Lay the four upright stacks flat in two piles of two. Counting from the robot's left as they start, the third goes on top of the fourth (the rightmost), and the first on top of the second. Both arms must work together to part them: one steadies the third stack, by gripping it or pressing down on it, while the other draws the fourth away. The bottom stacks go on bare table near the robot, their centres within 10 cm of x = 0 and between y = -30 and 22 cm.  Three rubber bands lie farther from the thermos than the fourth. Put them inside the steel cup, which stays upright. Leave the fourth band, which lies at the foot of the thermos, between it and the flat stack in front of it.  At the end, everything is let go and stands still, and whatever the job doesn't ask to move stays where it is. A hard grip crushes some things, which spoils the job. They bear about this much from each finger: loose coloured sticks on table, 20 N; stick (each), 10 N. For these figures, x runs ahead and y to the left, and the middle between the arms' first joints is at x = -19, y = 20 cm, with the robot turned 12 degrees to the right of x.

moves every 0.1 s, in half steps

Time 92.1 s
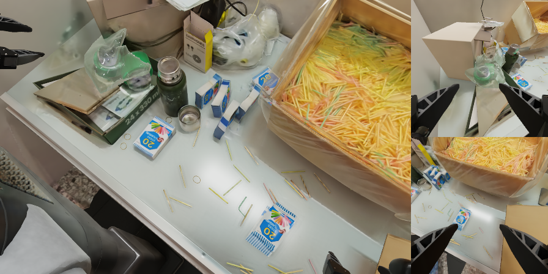C567 R562639251511583554597503475083e493610176 L401638368570559541551499414083e359613263

L516510485502512509460
L534518469502524519460
L553528448504536528464
L565534440506544534483e449452509
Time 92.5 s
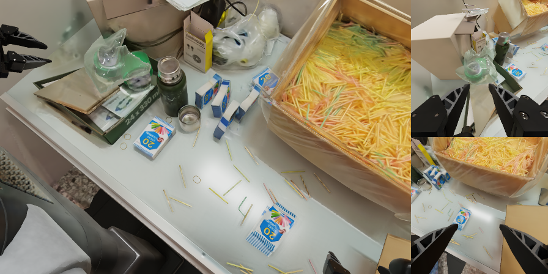C567 R562639251511583554597503475083e493610176 L409643360567568530533508406037e355609264

L569536436505546536493e443448524
L568538434505548536500
L570540440504548535500
L572544446504546535500
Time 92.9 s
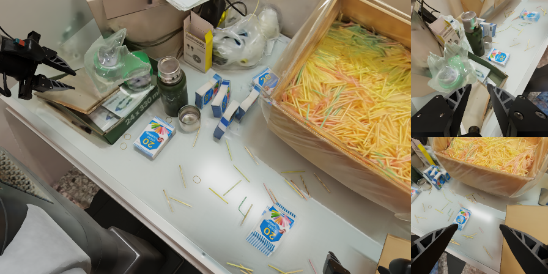C567 R562639251511583554597503475083e493610176 L422652348552584512497516401033e345601276

L576548454506546534500
L576552461506548534500
L565556460505548536500
L551560458505546536500
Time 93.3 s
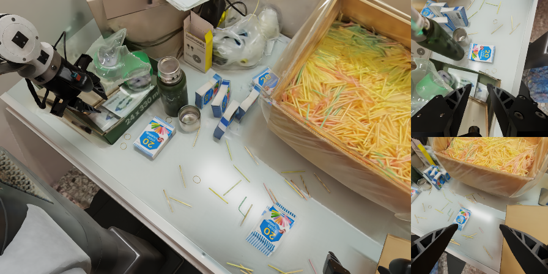C567 R562639251511583554597503475083e493610176 L436664339531595501459514410032e345599305

L535566450505546536500
L524570449507546535500
L516570449506542534500
L514570449505538529500
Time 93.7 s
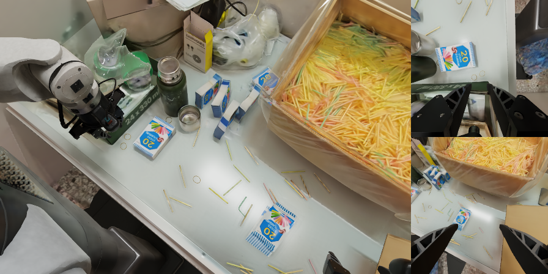C567 R562639251511583554597503475083e493610176 L441678328505600500431503428032e358605321

L508566471502522516500
L503564488501508507500e525518506
L498538501e511504507
L500512500
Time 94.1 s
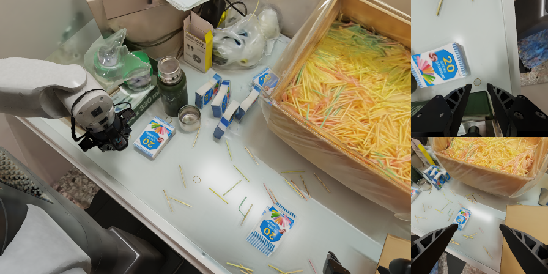C567 R562639251511583554597503475083e493610176 L441688325500600500426500433032e364609323

hold
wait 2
L501502502
L501506502
L501508502
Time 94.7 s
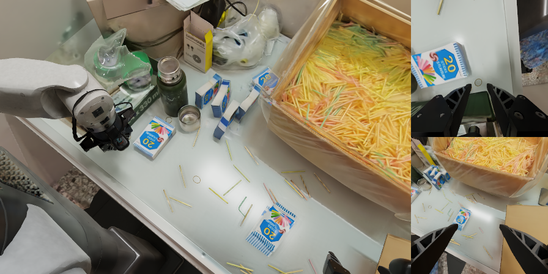C567 R562639251511583554597503475083e493610176 L442689326500600500426500433032e364609323

L500508500
L500508500e501492512
L500508500e501492512
L498506507
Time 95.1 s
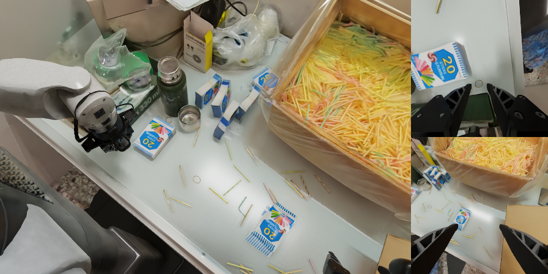C567 R562639251511583554597503475083e493610176 L442690326500600500426500433032e365609324

L498506501
L498508501
L500508500
L499508498
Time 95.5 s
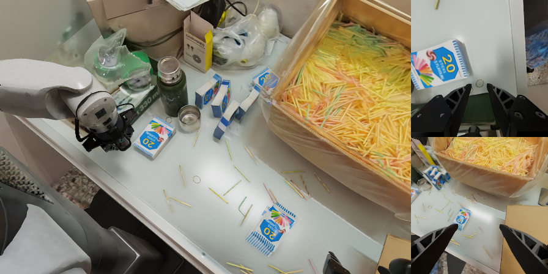C567 R562639251511583554597503475083e493610176 L442692327500600501426500433032e365609324

L500508497
L498510497
L499510498e502494509
L499508498e502494509
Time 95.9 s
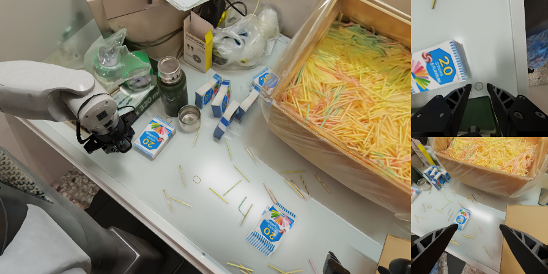C567 R562639251511583554597503475083e493610176 L442693326500600500426500433032e366609324

L498506504
L498506501
L500506500
L499508498
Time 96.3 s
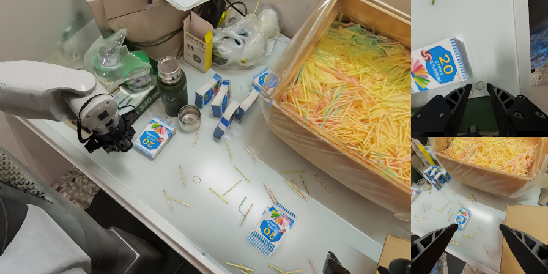C567 R562639251511583554597503475083e493610176 L442694327500600501426500433032e366609325

L499508498
L498508497
L499508496
L498508497
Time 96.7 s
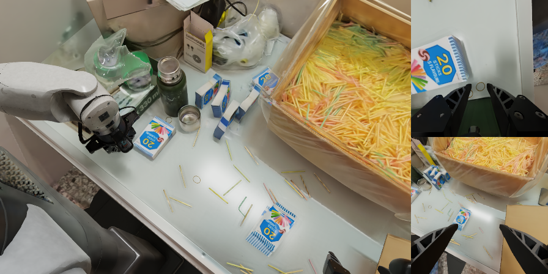C567 R562639251511583554597503475083e493610176 L442696327500600501426500433032e366610324

L498508497
L498510497
L499508496
L500500500
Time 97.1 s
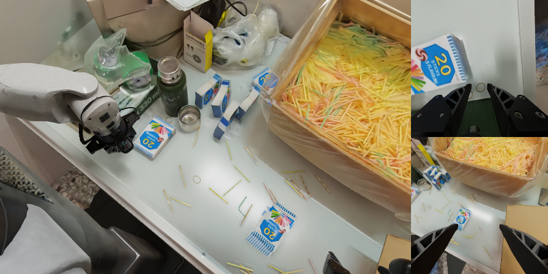C567 R562639251511583554597503475083e493610176 L442697327500600501426500433032e366610324

hold
hold
hold
L500502500
L500504500
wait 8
L499502498502500499481
L499502498502500499481
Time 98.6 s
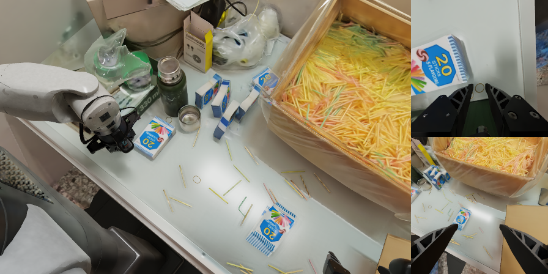C567 R562639251511583554597503475083e493610176 L442697327500600501426501433021e366610324

L497502500500500500489
L497500500500500500495
L497482500501500502495
L497464500
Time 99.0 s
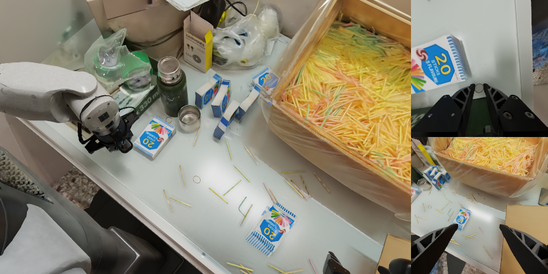C567 R562639251511583554597503475083e493610176 L442695327499600501426500433018e367610325

L521448507503506500506
L538442513506514501500
L574454523511526501500
L599468529514536505500
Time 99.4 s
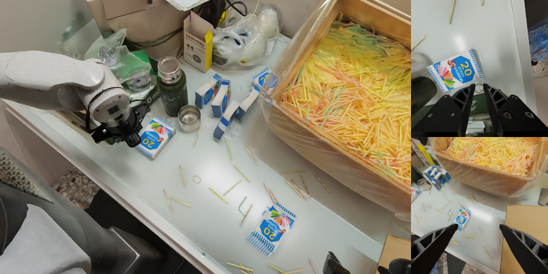C567 R562639251511583554597503475083e493610176 L452685330498600506417502444018e376610331

L609474536515540506500e619496562
L606476539516538508500e622466572
L604474546519538508500
L604474543518540506500
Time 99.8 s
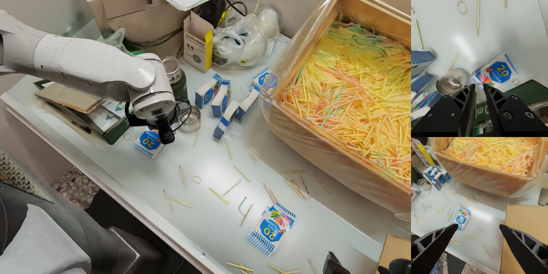C567 R562639251511583554597503475083e493610176 L475680337496598518404502471018e400606342

L591486538515534506500
L580496534512528506500e584468513
L542526528508516504500e551476511
L512546529506504501500
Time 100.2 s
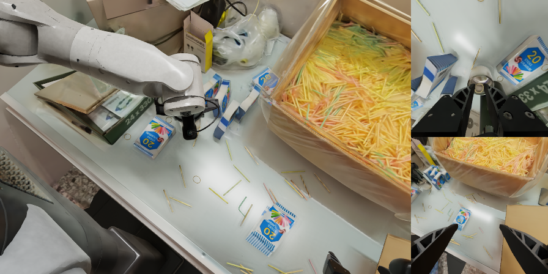C567 R562639251511583554597503475083e493610176 L488682344498596526401501488018e415602344

L492554516
L496544508
L497524502e507496502
L499508498e505490506
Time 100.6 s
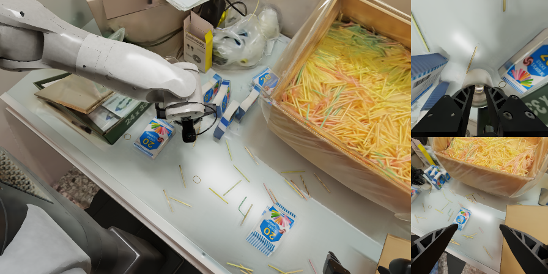C567 R562639251511583554597503475083e493610176 L487689345496596526401500487018e415603343

L502498503
hold
hold
hold
L502500499500500500514
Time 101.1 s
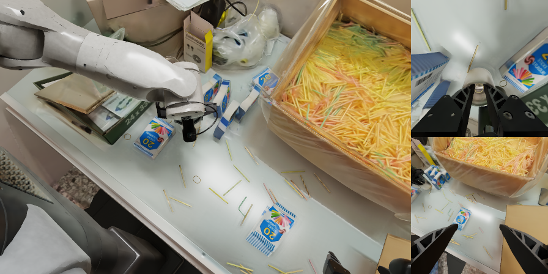C567 R562639251511583554597503475083e493610176 L488689345497596526401500487020e416603344

L500500500500500500506
hold
hold
hold
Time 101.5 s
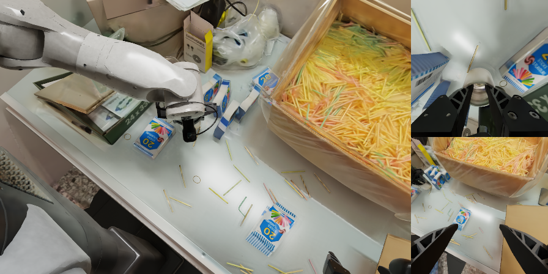C567 R562639251511583554597503475083e493610176 L488689345497596526401500487024e416602344

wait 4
L501480494
L501460489
L506448472497502500500
L508444458494502499500e513462520
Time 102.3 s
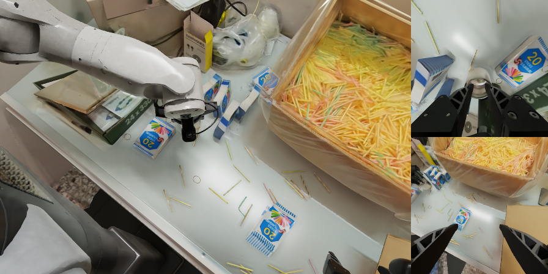C567 R562639251511583554597503475083e493610176 L488681341496597525401499487024e416600345

L514472423488506497500e523474510
L519502397482508496500
L517518378477510500500
L517518378477508500500
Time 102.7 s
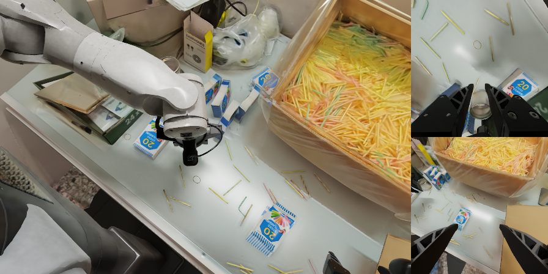C567 R562639251511583554597503475083e493610176 L491681320499599512400500493024e421600344

L517520388480506498500e534512481
L515524395480506498500e532508483
L509540443489506499500
L502558476
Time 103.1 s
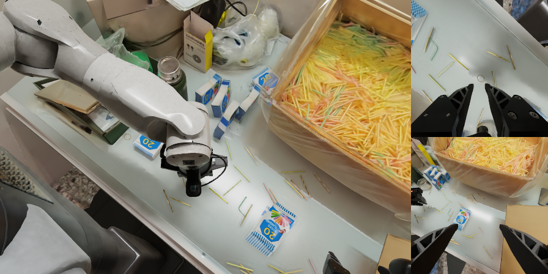C567 R562639251511583554597503475083e493610176 L494688303501600501400501496024e426603340

L495540494
L499512496
hold
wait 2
L503512498500500500508
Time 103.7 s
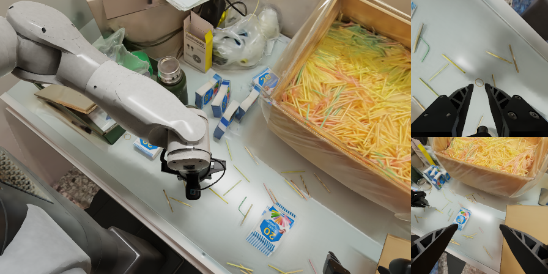C567 R562639251511583554597503475083e493610176 L494691303500600501400500496026e426605338

L502524496500500500508
L499526498500500500505
L497524500
L497518500
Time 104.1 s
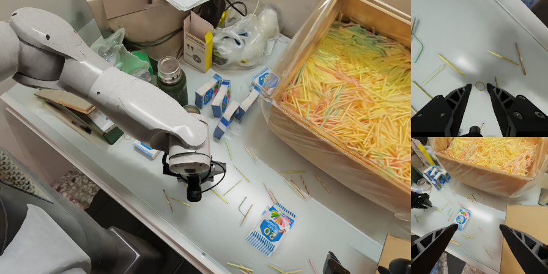C567 R562639251511583554597503475083e493610176 L494696303501600501400501496032e426607337

L498512497e508494501
L499506498e510492503
L498504501
L497504502
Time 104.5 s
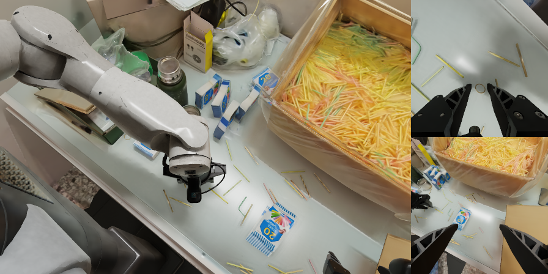C567 R562639251511583554597503475083e493610176 L494697302501600500400501496032e427606337

L497504502
L498504501
L498504501
L497504502
L497504502
L497504502
L497502502501500502482
L497502502501500502482
L498502501500500500489
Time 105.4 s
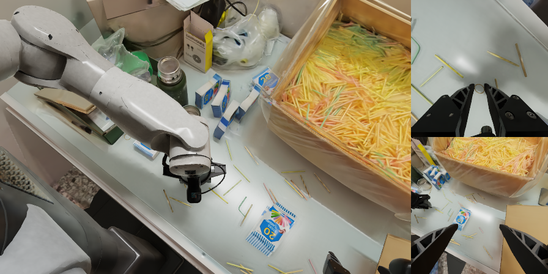C567 R562639251511583554597503475083e493610176 L494697302500600500400500496020e427606337

L498500501500500500494
L498482501500500500495
L498462501500500500495
L499444521503498500504
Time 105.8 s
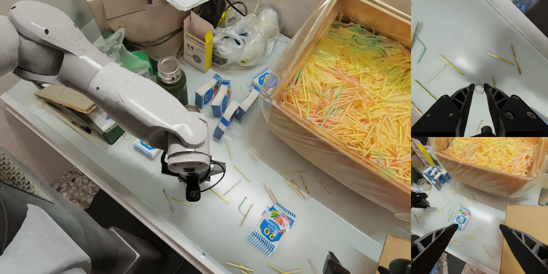C567 R562639251511583554597503475083e493610176 L493692303500600501400500496020e427604339

L498438542508498501500e501452534
L493450579516496501500e495444539
L488462605521494501500
L481468616522492503500
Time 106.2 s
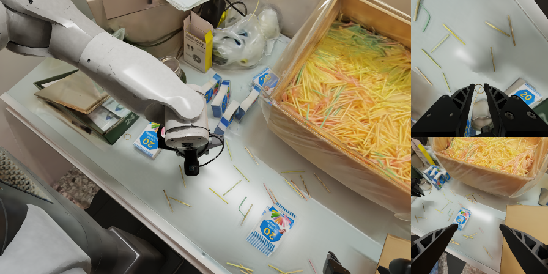C567 R562639251511583554597503475083e493610176 L491683320499599513400500492020e425594346

L484466613521492501500
L487476607520494502500
L488484598517494502500e490460520
L490518566511496501500e498482507
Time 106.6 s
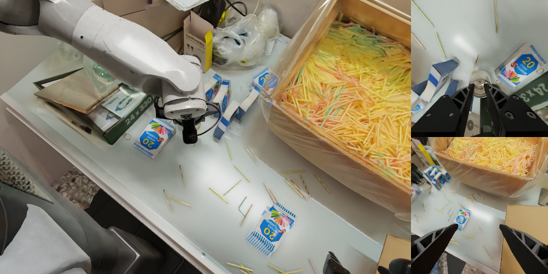C567 R562639251511583554597503475083e493610176 L489679341498597525401501488020e422588350

L495544539
L493554513
L494544512
L499524506
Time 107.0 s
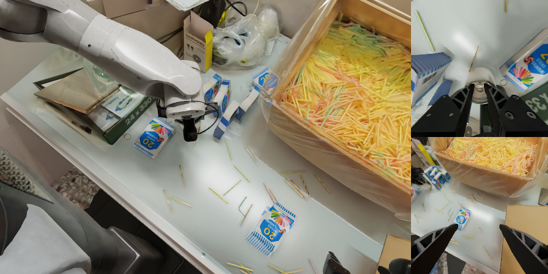C567 R562639251511583554597503475083e493610176 L488688345497596526401501488020e422590349

L498508501
hold
hold
hold
L499500498498500501514
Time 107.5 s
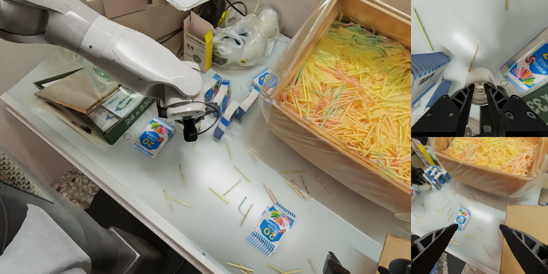C567 R562639251511583554597503475083e493610176 L488689345497596526401500488022e422591349

L499500498498500501506
hold
hold
hold
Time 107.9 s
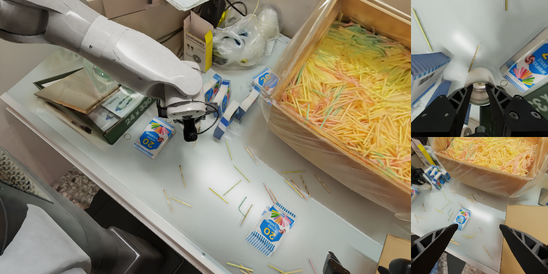C567 R562639251511583554597503475083e493610176 L488689345497596526401500488026e422591349

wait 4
L501482494
L501462489
L497444487500496497500
L486436483500490497500
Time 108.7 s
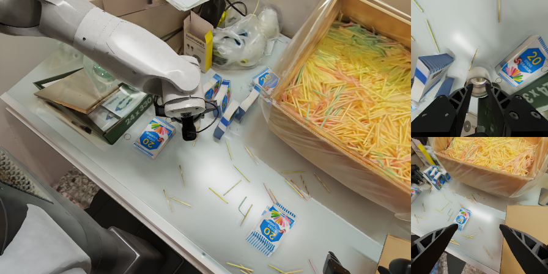C567 R562639251511583554597503475083e493610176 L487681343496597525401500485026e420588350

L448460475496472495500
L415484469492454493500
L396512457489448496500
L404524448488450494500
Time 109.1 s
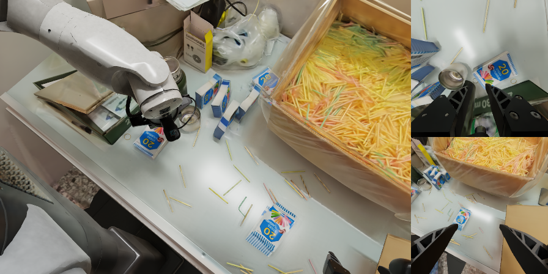C567 R562639251511583554597503475083e493610176 L470679336492598518412502453026e405590351

L401526458488452494500
L398522470491452495500
L395524485489452496500e356582407
L398524499489456496500
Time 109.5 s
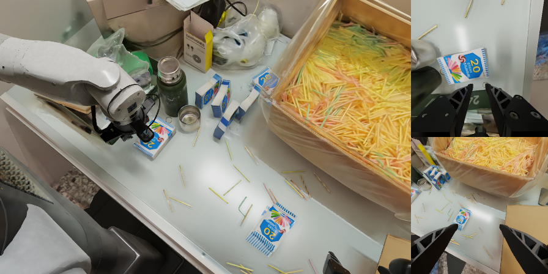C567 R562639251511583554597503475083e493610176 L450684332492599509432501426026e381606338

L440536511496474498500
L474552502499490498500
L491534502
L494510502
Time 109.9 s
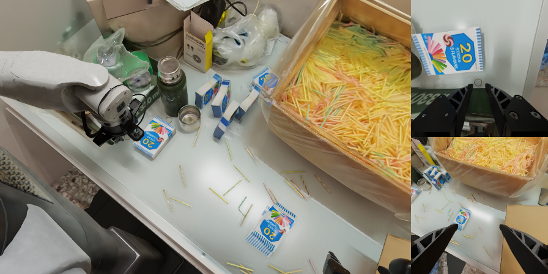C567 R562639251511583554597503475083e493610176 L444691333492599507439500421026e373608331

L502500503
L501500502
hold
L499512506500500500506
L498524507500500500506
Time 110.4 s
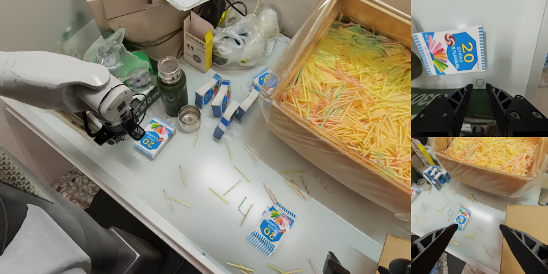C567 R562639251511583554597503475083e493610176 L444692334492599507439501421030e373609331

L497528502
L497524500
L498516501
L498510501
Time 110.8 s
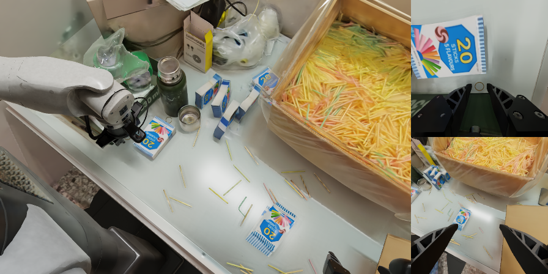C567 R562639251511583554597503475083e493610176 L443696334492599507439501421032e373610329

L500506500
hold
hold
hold
L500502500500500500482
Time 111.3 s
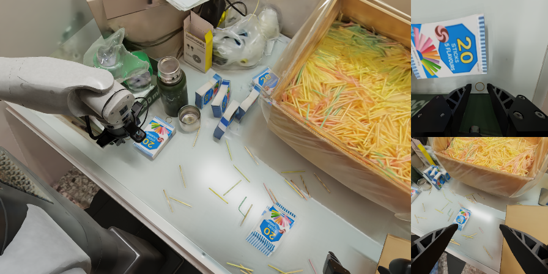C567 R562639251511583554597503475083e493610176 L443696334492599507439501421028e373611329

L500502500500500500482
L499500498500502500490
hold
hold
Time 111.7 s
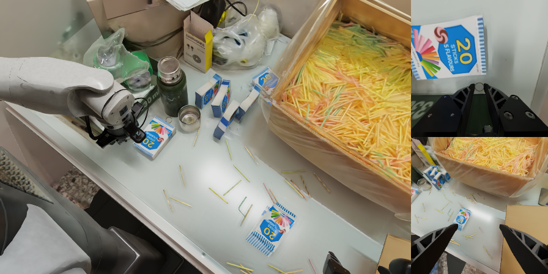C567 R562639251511583554597503475083e493610176 L443696334492599507438500421019e373610330

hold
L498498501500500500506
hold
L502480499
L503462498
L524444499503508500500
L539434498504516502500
